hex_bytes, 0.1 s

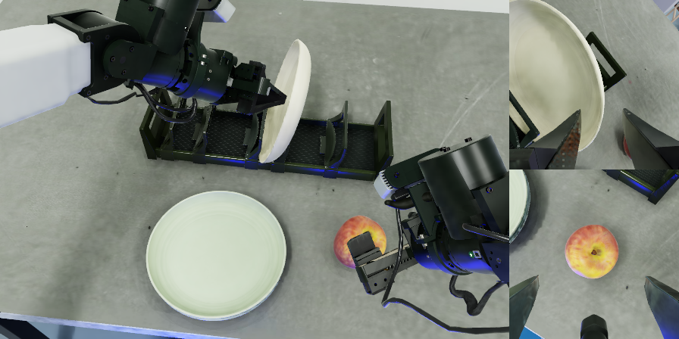R 167 499 251, -20 87 45, 91 0 41, 88. L 20 426 423, 76 59 26, 59 -46 -67, 33. Camera 623, 0 81 58, 100 0 0

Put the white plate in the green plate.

8008008008008008000007F87F889A80280D7FAB72
